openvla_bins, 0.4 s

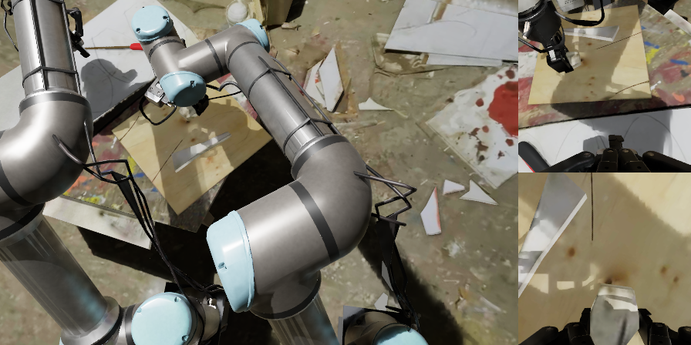R -181 -178 977, 7 33 94, -84 -50 24, 52. L -427 -294 887, 42 50 75, -75 66 -2, 0. Camera 1333, -7 -33 -94

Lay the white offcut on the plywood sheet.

128 128 129 128 128 128 33 128 128 128 128 128 128 0
